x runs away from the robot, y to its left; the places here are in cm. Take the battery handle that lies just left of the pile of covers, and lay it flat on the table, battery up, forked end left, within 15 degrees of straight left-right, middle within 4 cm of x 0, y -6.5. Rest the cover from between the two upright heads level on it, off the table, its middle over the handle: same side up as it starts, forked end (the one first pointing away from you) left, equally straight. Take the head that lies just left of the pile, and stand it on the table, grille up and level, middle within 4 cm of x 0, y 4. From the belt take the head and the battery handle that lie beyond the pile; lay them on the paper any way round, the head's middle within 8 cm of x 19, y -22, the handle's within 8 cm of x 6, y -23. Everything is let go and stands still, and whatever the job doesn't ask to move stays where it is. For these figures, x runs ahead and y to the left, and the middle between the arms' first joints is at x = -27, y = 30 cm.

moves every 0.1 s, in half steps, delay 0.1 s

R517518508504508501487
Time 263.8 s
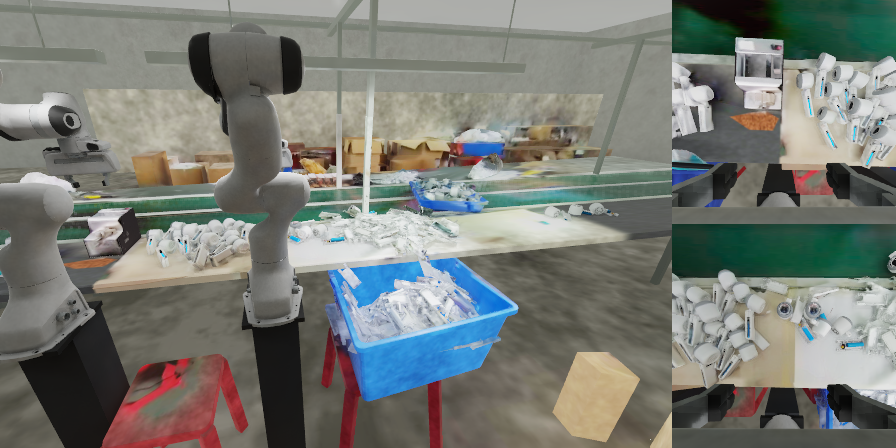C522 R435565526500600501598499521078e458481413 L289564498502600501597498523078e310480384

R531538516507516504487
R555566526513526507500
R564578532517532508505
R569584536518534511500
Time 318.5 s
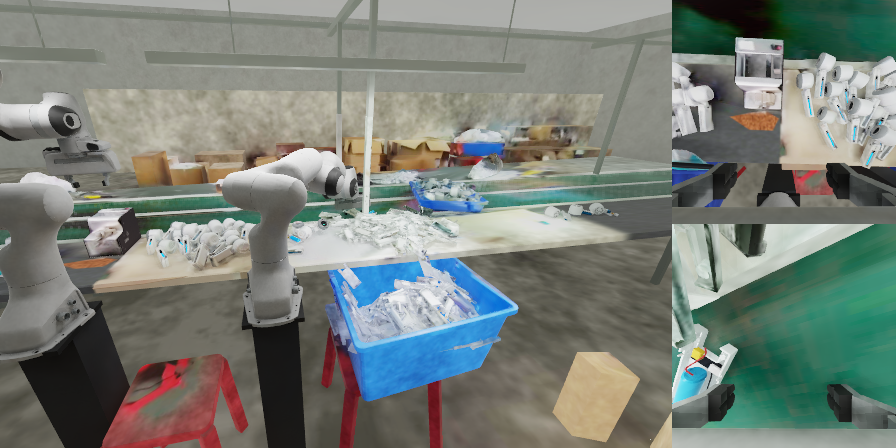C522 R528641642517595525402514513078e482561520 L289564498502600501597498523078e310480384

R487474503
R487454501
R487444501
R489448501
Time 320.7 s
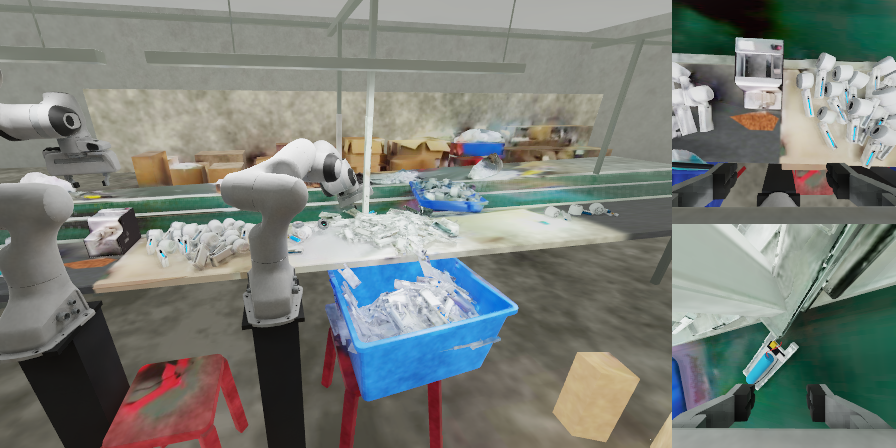C522 R538630639545588515411545500039e480552522 L289564498502600501597498523078e310480384

R544508488490494475500
R537512491494498484495
R522508495498498493506
R516508496
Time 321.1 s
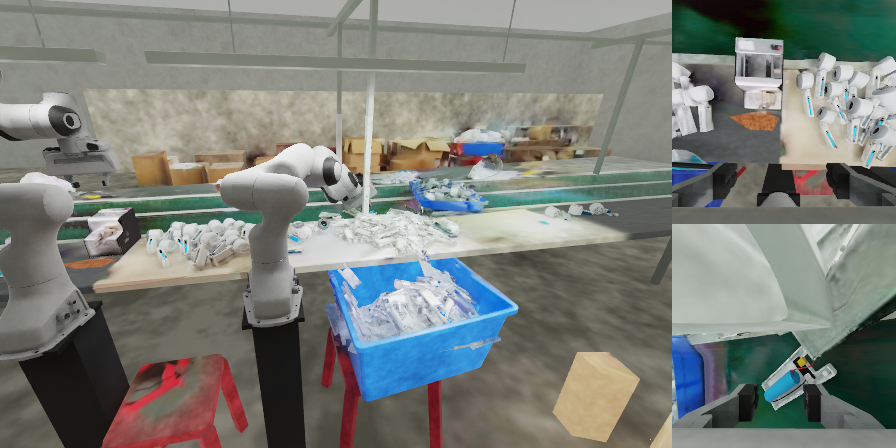C522 R545632636557581512419558494037e480557522 L289564498502600501597498523078e310480384

R514508495
R516512496
R508508500
R504506501
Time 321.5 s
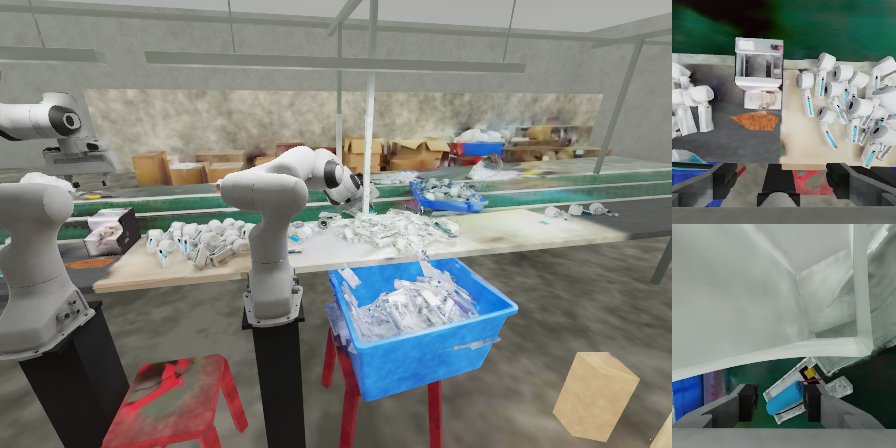C522 R549634635558581512419559494037e481560521 L289564498502600501597498523078e310480384

R502508500
R505512497
R502512499
R500508500
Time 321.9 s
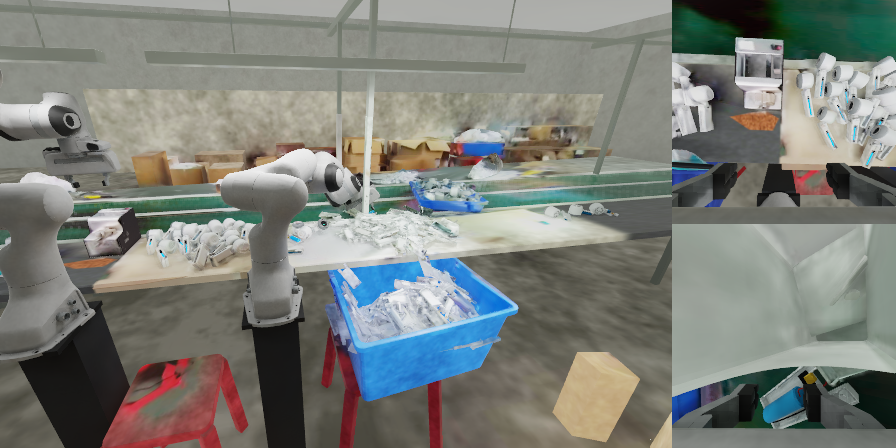C522 R550636635558581512419559494037e481563521 L289564498502600501597498523078e310480384

hold
hold
hold
hold
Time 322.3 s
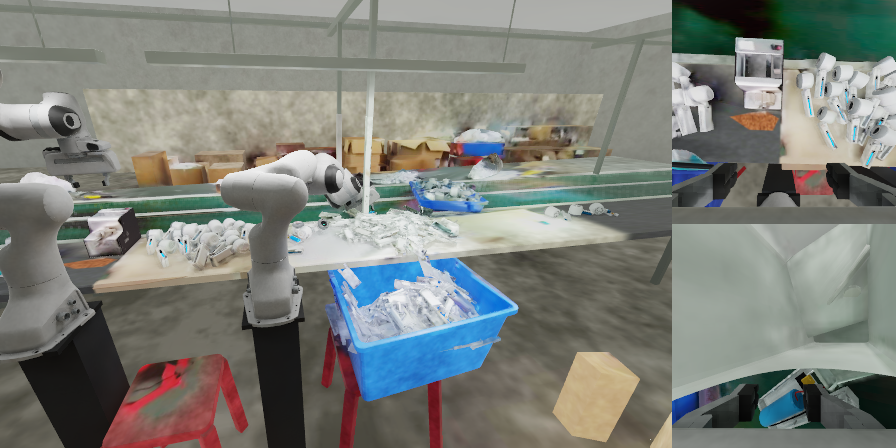C522 R549637635558581512419559494037e482564521 L289564498502600501597498523078e310480384

hold
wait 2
R500502500
R498506501
R495510503
